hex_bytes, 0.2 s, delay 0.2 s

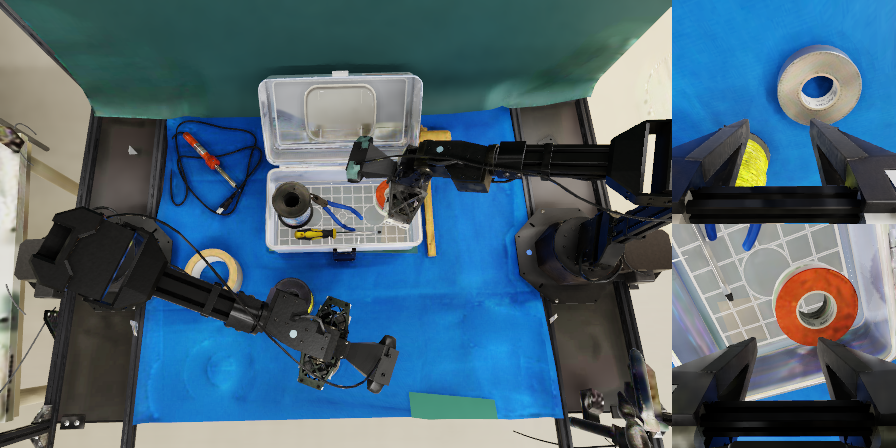R 121 799 275, -9 100 2, 29 0 96, 43. L -28 819 -4, -2 100 0, -34 -1 -94, 41. Camera 890, -1 96 27, 100 1 0

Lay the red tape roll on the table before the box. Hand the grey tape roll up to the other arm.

8008008008008008005377FF7FA80A800800800544
